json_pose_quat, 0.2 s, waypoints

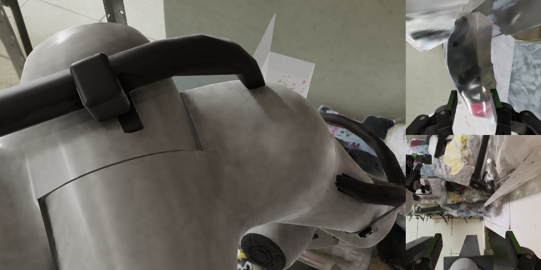R 243 -333 649, 48 0 -88, 0 -100 0, 90. L 536 -79 343, 90 -17 -41, -41 8 -91, 52. Camera -47 -52 1099, 56 24 -79, 39 -92 0
{"right": {"position": [0.243, -0.333, 0.649], "rotation": [0.002, 0.969, 0.003, 0.248], "gripper": 0.090}, "left": {"position": [0.536, -0.079, 0.343], "rotation": [0.346, -0.537, 0.647, -0.417], "gripper": 0.052}}

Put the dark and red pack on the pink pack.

{"right": {"gripper": 0.091}, "left": {"position": [0.519, -0.079, 0.351], "rotation": [0.365, -0.527, 0.631, -0.437], "gripper": 0.012}}
